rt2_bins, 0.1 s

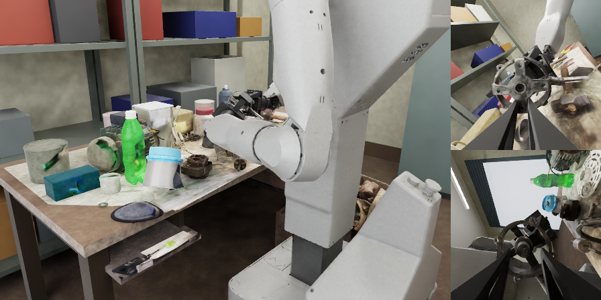R 384 -67 188, -17 97 15, -4 14 -99, 45. L 372 -16 176, 45 -89 10, -67 -40 -63, 15. Camera -489 942 463, 65 -69 -32, -73 -69 0

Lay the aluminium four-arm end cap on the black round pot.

0 129 130 129 128 128 128 125 128 128 128 128 128 128 255
